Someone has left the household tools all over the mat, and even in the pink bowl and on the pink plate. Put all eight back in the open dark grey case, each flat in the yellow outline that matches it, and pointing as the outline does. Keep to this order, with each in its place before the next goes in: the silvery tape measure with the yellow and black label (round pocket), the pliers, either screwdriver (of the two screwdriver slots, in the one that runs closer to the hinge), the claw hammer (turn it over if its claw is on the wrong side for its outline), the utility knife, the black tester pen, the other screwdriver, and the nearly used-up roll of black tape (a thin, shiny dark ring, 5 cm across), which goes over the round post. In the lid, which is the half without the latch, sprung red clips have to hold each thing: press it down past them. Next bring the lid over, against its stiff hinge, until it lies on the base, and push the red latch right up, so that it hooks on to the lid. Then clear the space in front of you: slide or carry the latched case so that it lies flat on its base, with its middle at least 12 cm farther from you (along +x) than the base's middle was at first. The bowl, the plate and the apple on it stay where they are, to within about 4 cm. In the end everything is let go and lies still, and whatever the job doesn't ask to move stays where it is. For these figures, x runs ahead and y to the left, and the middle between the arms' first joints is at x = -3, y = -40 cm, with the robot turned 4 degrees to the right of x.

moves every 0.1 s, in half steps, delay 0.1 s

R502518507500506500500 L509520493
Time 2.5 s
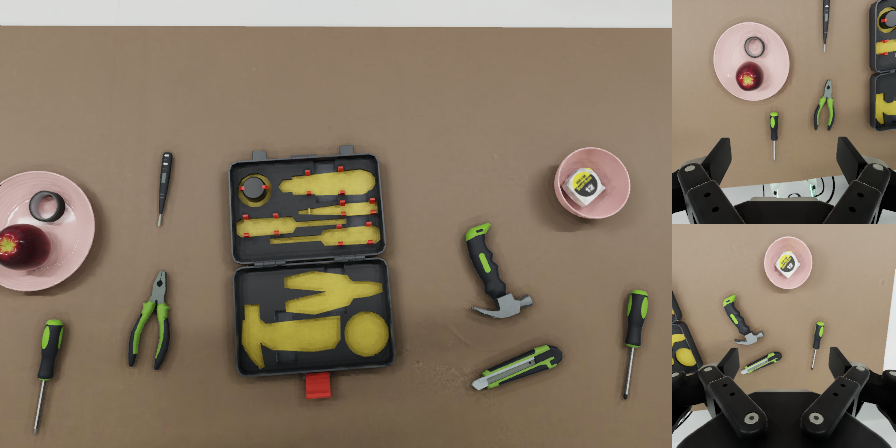C580 R601627278502600496599498489088e602582165 L399623269501600496600499490088e399582156

R505538515500514500500 L517538487
R510578531502528501492 L537578473502502501495
R514612543504540499492 L555608458504502501495
R517644553504550499485 L572636441504502499491
R519660554504556501493 L579650426
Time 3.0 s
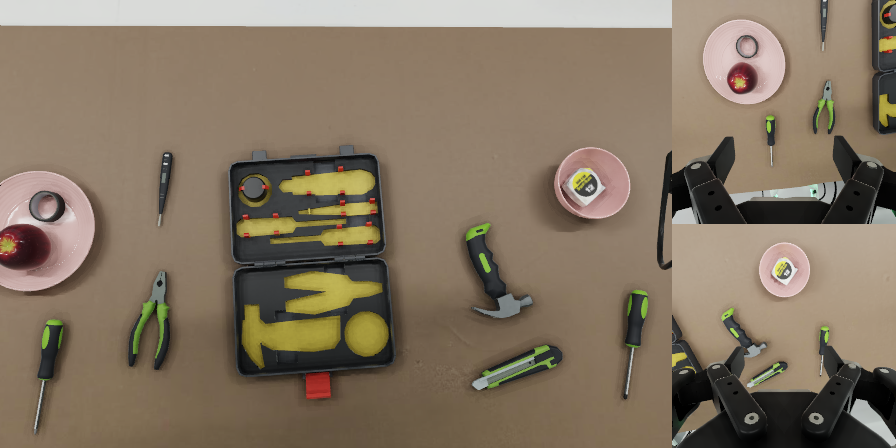C580 R602638283502600497597498476079e603583167 L403634269500600495599499488083e400581154

R520666556504560501487 L580656418506500500492
R522664557504560501493 L581656416507500498495
R520660556504560501493 L580656418507500498494
R518654555504560501500 L578654419508500496500
R516646550504554501500 L573646426506498496500
